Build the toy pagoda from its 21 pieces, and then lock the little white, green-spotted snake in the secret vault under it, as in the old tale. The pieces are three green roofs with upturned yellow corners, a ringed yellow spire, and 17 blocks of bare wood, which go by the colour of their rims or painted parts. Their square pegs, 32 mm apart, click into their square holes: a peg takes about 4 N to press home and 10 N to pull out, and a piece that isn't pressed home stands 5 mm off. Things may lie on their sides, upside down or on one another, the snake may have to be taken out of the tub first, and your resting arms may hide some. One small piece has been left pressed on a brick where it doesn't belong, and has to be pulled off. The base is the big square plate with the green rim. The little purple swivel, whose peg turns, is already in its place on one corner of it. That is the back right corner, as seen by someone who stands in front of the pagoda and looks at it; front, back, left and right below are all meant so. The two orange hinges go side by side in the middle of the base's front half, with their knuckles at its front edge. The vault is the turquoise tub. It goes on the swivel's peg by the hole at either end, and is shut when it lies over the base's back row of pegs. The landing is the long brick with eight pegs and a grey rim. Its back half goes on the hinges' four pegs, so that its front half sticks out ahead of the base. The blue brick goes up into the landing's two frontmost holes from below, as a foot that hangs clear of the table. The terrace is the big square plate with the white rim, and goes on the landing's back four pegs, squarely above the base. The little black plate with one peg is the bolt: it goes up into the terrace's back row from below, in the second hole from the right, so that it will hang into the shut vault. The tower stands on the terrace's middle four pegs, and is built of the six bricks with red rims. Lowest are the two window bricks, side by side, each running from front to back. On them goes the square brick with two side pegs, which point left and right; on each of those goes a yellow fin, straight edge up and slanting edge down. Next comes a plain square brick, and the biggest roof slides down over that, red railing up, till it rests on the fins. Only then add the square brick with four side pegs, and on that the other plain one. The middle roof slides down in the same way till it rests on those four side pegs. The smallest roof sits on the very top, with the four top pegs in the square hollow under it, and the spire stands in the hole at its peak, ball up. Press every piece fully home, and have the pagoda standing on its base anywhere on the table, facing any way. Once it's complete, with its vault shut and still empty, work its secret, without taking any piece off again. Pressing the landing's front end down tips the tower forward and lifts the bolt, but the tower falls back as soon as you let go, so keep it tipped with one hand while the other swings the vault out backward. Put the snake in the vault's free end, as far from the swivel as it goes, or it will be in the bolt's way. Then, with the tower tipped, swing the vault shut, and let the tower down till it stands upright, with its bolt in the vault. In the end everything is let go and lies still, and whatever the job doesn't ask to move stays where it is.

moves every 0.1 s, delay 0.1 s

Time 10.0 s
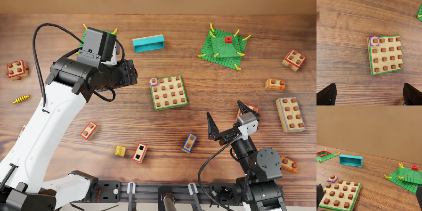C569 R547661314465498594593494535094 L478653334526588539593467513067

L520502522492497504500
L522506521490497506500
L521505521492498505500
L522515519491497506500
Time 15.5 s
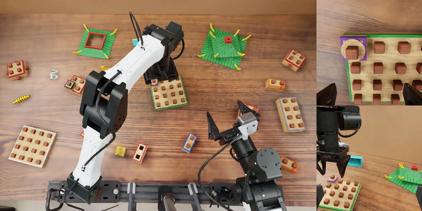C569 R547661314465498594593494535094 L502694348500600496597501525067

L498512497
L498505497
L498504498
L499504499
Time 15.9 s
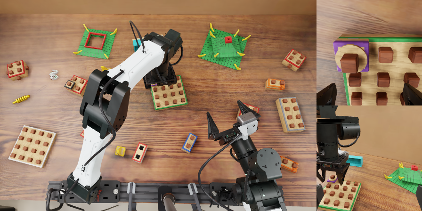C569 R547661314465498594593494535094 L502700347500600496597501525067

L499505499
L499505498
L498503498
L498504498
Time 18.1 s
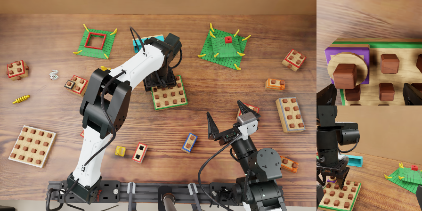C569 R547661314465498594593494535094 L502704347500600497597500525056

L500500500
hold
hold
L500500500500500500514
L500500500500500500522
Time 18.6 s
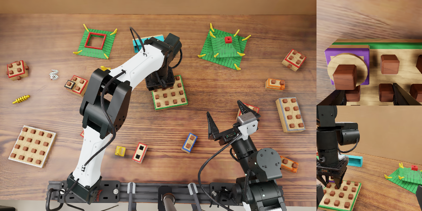C569 R547661314465498594593494535094 L502704347501600497597500525046

L500500500500500500519
hold
hold
hold
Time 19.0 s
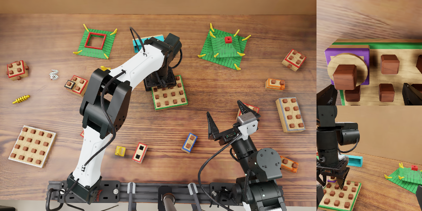C569 R547661314465498594593494535094 L502704347501600497597500525066

hold
L500485500
L500470500
L501447501
L504428507504500498500
L505434509505500497500
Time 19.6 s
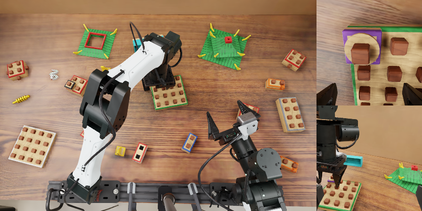C569 R547661314465498594593494535094 L500698344497599490597506525066

L505447510507500496500
L504473507505500497500
L504488507504500497500
L504493507504500497500
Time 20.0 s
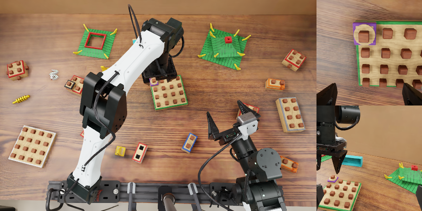C569 R547661314465498594593494535094 L501687345497600492597505525066

L504496506504500498500
L503499505503500498500
L501502502
L501503501
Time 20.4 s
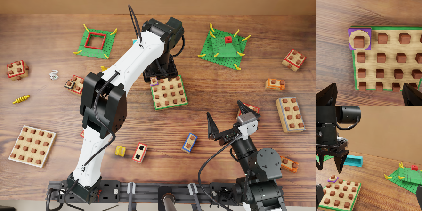C569 R547661314465498594593494535094 L502688347499600495597502525066

L500502501
hold
L500498500
L500497500
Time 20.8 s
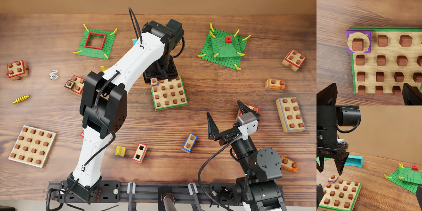C569 R547661314465498594593494535094 L502689347499600495597502525066

L500497501
L500496501
L501496501
L500496501
L500496501
L500496501
L501496501
L500496501
L500496501
L500496501
L500496501
L500496501
L501496501
L501496501
L501496501
L500496501
L501496501
L501496501
L501496501
L501496501
L501496501
L501496501
L501509501502500499500
L501518501503500498500
L498520496
L497514494
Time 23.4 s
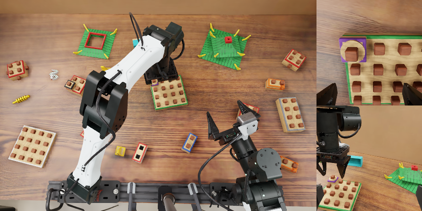C569 R547661314465498594593494535094 L502695348500600496597501525066

L499509498
L499508498
L499507497
L499506497
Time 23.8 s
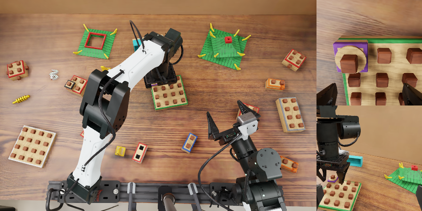C569 R547661314465498594593494535094 L502700347500600497597501525066

L499505498
L499506497
L499508497
L498509497
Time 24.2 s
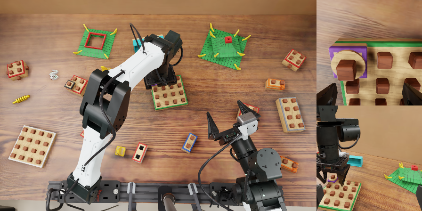C569 R547661314465498594593494535094 L502702347501600497597500525066

L498506497
L498504496
L498503496
L498503497
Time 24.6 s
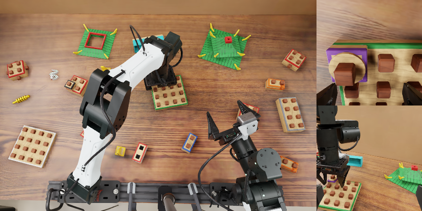C569 R547661314465498594593494535094 L502703347501600497597500525066

L499503497
L499502497
L499502497
L499502497
L499502497
L499502497
L499502498
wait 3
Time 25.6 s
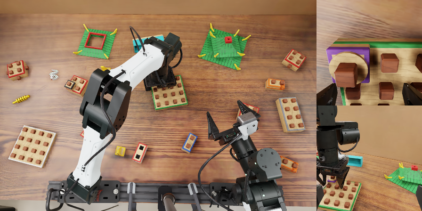C569 R547661314465498594593494535094 L502704347500600497597500525066

L500500499500501500460
L499500499500501500460
L499499499500501500460
L499499499500500500460
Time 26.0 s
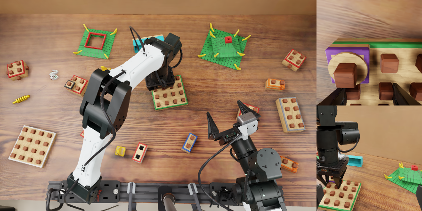C569 R547661314465498594593494535094 L502704347501600497597500525045

L499499499500500500460
hold
L500488499
L499478499
L499464494
L499451490502499499490
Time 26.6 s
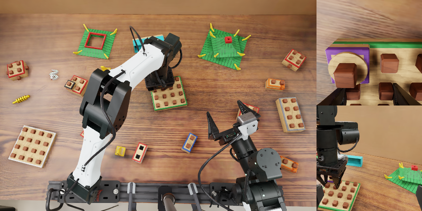C569 R547661314465498594593494535094 L501703345499600494597503525045

L498454483505497497490
L498462477507496496490
L495476471504495498490
L494493473501495499490
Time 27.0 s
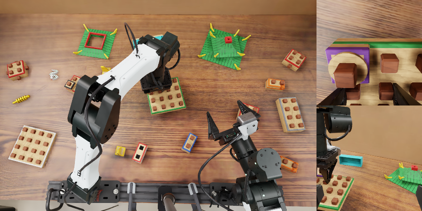C569 R547661314465498594593494535094 L498693337499600495596502527045

L495503479501496500490
L495505483501496500490
L497501487501497499490
L500499495502498499490
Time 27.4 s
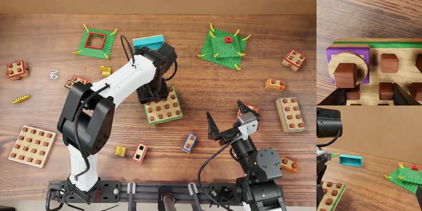C569 R547661314465498594593494535094 L495696329498600493595504530045

L502499500503499498490
L504500502503499498490
L503501501
L503501501
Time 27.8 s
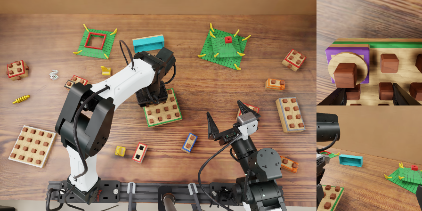C569 R547661314465498594593494535094 L494698329499600494595503531045

L503502501
L503501501
L503499501
L503498501
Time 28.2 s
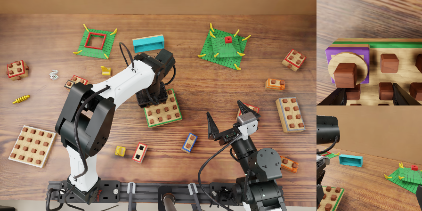C569 R547661314465498594593494535094 L495700329499600495595502531045

L503498500
L503497501
L503497501
L503497501
L503497501
L503497501
L503497501
L502497501
L502497502
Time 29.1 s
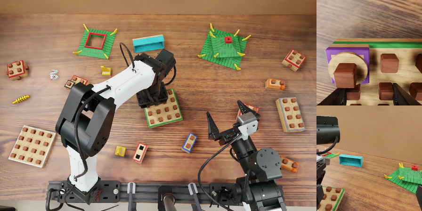C569 R547661314465498594593494535094 L495700329499600495595502531045

L501497502
L501497502
L501497502
L501498502
L501497502
L501498502
L501498502
L501497502
L501498502
L501497502
L501497502
L501498502
L501498502
L501497502
L501500501
L502504502
L501504501
L500507499
L499510498
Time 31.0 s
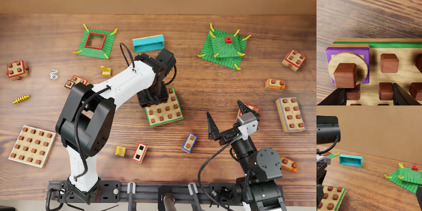C569 R547661314465498594593494535094 L496700329500600496595501532045

L499510498
L499511497
L498513497
L498513497
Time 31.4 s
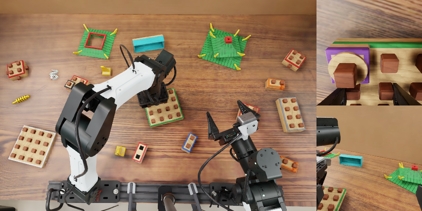C569 R547661314465498594593494535094 L496701330501600497595500532045

L498514497497500502490
L498516497497500502490
L498516497497500502490
L498518496497500502490
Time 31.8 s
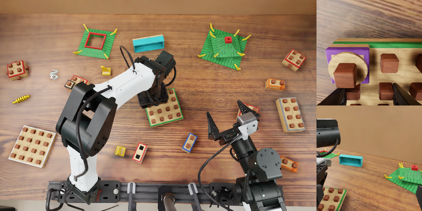C569 R547661314465498594593494535094 L496702330501600498595499532045

L497519495497500502490
L497518495497500502490
L497519495496500502490
L500500500500500500490
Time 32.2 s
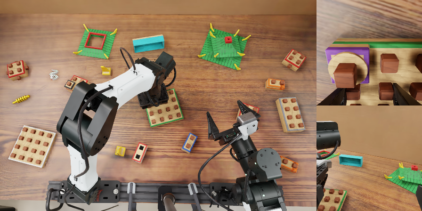C569 R547661314465498594593494535094 L496704330502600498595499532045

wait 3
R505494503497503493460 L500501500500500500517
R511489506494505486460 L500501500500500500517
R515480509493506480480 L501494501501500500515
R518473511494506477500 L501488503501500499500
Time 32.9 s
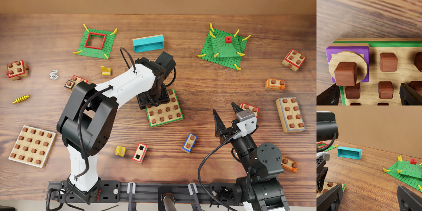C569 R548662314467509594594491534055 L496704330502600498595499532061

R518474513494505476500 L501475503
R519476515494504475500 L502463504
R519478516494503476500 L495454510507501496500
R518480516494502478500 L486454513509502495500
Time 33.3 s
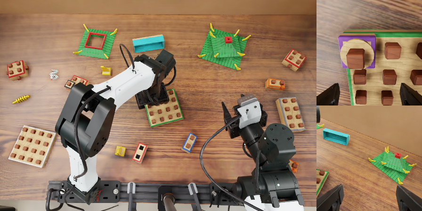C569 R554656318475528593591474532053 L495699329501600497595501532061

R516483514496501481500 L481460510508504496500
R516484514496501483500 L471467510508505497500
R516485514495500483500 L466472507508507498500
R516485515494500483500 L461476502508508499500
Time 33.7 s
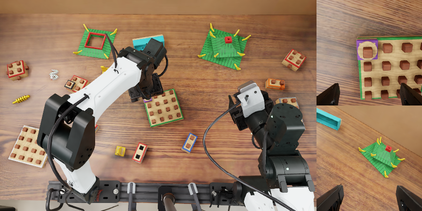C569 R559653322482542589586462535053 L490685332506600506595492530061

R517486516494499483500 L459479497508508501500
R518487517494499483500 L459481496508509502500
R519487517493499484500 L459482496508509502500
R519488517493498484500 L458483494509509503500
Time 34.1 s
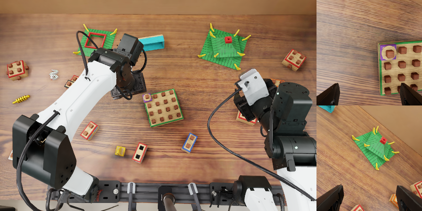C569 R564652326488555583579455541053 L477677332509598515596488525061

R520489518493497485500 L458484491510509504500
R520490518492496485500 L460485489510509505500
R520492518492495486500 L460486487510509506500
R521492519492495486500 L459488485509509508500
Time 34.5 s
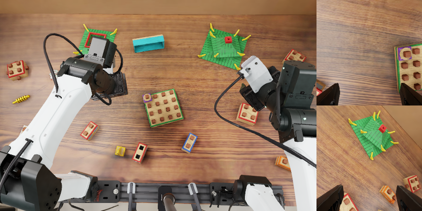C569 R569652332494567574572452550053 L464670329509596527597486519061

R521494519491495486500 L460490484509509508500
R523497519490494486500 L461491483510509510500
R526498520490493487500 L461493480509510511500
R524499518491493488500 L466495481508509511500
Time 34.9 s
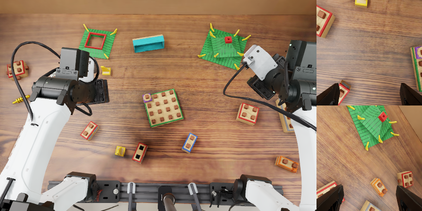C569 R576653337499577563564452560053 L452665324505592539599489512061

R527502520488491488500 L479499489504507509500
R530506521485489487500 L491504495500506506500
R535511523484487488500 L495507499498504504500
R537515522483486489500 L495507499498502503500
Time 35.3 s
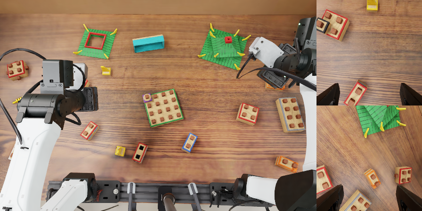C569 R584656342502588548554458573053 L446663321502589545600494506061

R527509515489489492500 L495506499498501502500
R526510514490488493500 L495506500
R528513511487487494500 L495505500
R526512511490489495500 L495505499
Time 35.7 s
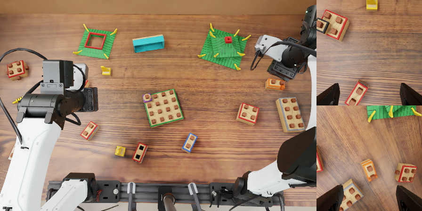C569 R593661346503594533543469585053 L446663321502589545600495505061

R528520509488488496500 L496505500
R529521507486487497500 L496505500
R527517508489489497500 L496505500
R528523505488488498500 L496505500
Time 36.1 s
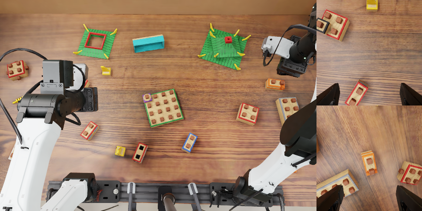C569 R602668349502598518534482592053 L446663321502589545600495505061

R529524503487486500500 L496505500
R527522503489488500500 L496505500
R522529503492489500500 L497505500
R516529502494491500500 L498504500
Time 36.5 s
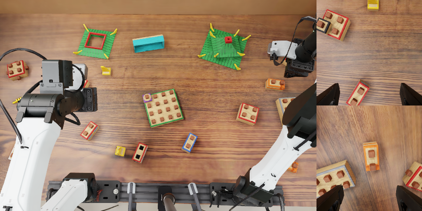C569 R609677349499600505524495597053 L445664321501590544600496505061

R514527501494492501500 L499503500
R514527501495494501500 L499503500
R511519501497496500500 L499503500
R508514502498497499500 L499502500
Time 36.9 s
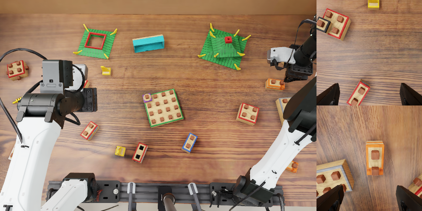C569 R612685349497600499518502598053 L445664321501590544600496505061

R506514501 L499502500
R505517501
R504519500
R503519497497499501500
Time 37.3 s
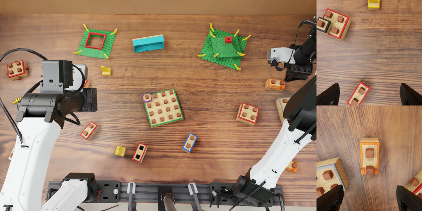C569 R614687351499600501516500599053 L445664321501590544600496505061

R502520496496499501500
R502520496496499502500
R502519496496500501500
R502517495496500501500
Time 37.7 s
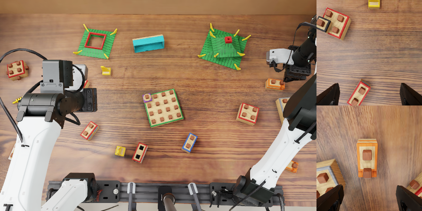C569 R614689352499600501516500599053 L445665321501590543600497505061

R501514494497500501500
R501512495497500501500
R501510494497500501500
R502508495497500501500
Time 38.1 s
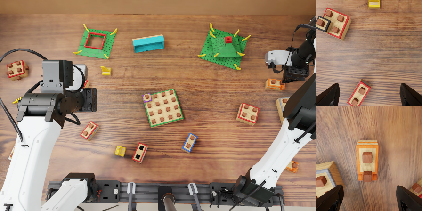C569 R614691352499600500516500599053 L445665321501590543600497505061

R502508495497500501500
R502508495497500501500
R502508495497500501500
R502508496497500501500
R502507496
R501505498
R501503498
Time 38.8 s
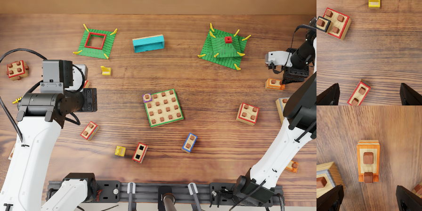C569 R614693351498600499516501599053 L445665321501590543600497505061

R501503498
R501503498
R501503498
R501503498
R501503498
R501503498
R501503498
R501503498
R501503498
R501503498
R501503498
R501503498
R500503498
R500502499
hold
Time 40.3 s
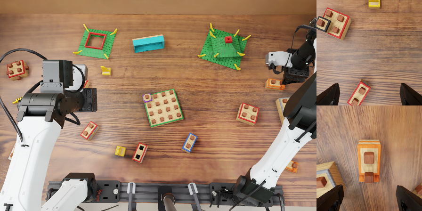C569 R615693351498600499516502599053 L445665321501590543600497505061

hold
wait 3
R500510499
R500519499
R499526498
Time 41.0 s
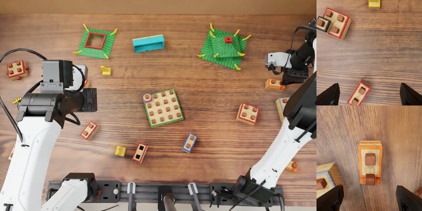C569 R614695351498600498516502599053 L445665321501590543600497505061

R499525499
R499522499
R499519499
R500515499
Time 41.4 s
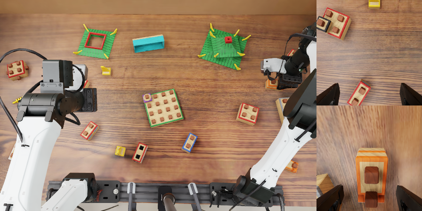C569 R614703350498600498516503599053 L445665321501590543600497505061

R500512500
R500510500
R500508500
R500508500
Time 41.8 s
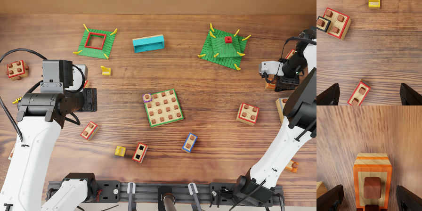C569 R614707350497600497516503599053 L445665321501590543600497505061

R500508500
R500509500
R500507500
R500504500
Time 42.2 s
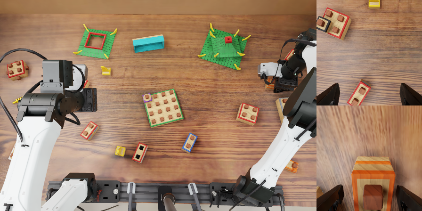C569 R614709350497600497516503599053 L445665321501590543600497505061

R501502500
hold
hold
hold
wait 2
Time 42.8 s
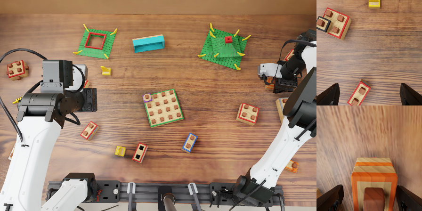C569 R614710350497600497516503599053 L445665321501590543600497505061

R500500501500500499460
R500500501500500499460
R499500501500500499469
R499500501500500500469
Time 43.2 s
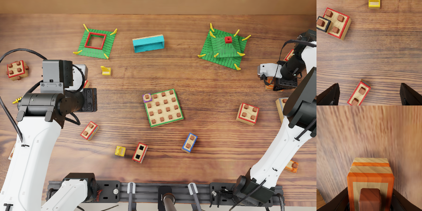C569 R614710350498600497516503599031 L445665321501590543600497505061

R499500501500500500469
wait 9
R499486501
R499473500
R488461507502498500490
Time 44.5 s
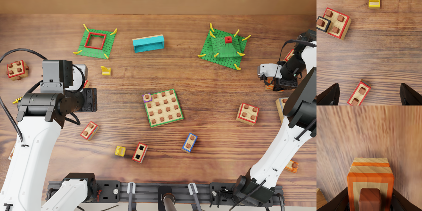C569 R614709349497600495516505599031 L445665321501590543600497505061

R477454514504497500490
R464460517505496500490
R456468519506495501490
R454472516506496502490
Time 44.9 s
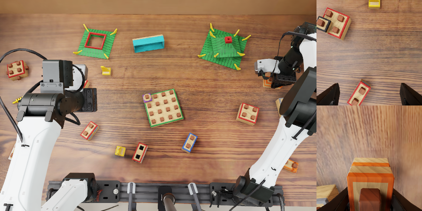C569 R607703350496600491512509599031 L445665321501590543600497505061

R469472513507498502490
R469471511507499502490
R464470509507498502490
R454469510507497503490
